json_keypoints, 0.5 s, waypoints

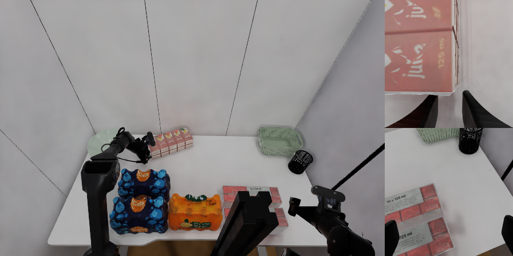R 141 -346 273, 69 -20 -70, -31 -95 -3, 99. L 498 255 49, 29 -33 -90, -91 -39 -15, 23. Camera -115 51 891, 70 -2 -72, 0 -100 3
{"right": {"points": [59.1, -321.9, 357.4, 159.9, -289.6, 275.5, 122.9, -402.3, 271.5]}, "left": {"points": [463.4, 294.9, 156.6, 479.0, 246.5, 45.8, 518.0, 263.2, 52.3]}}

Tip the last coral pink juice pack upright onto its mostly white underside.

{"right": {"points": [59.1, -321.9, 357.3, 160.0, -289.1, 275.3, 122.6, -402.9, 271.3]}, "left": {"points": [430.6, 235.1, 152.3, 448.1, 178.0, 46.1, 482.6, 202.2, 47.2]}}
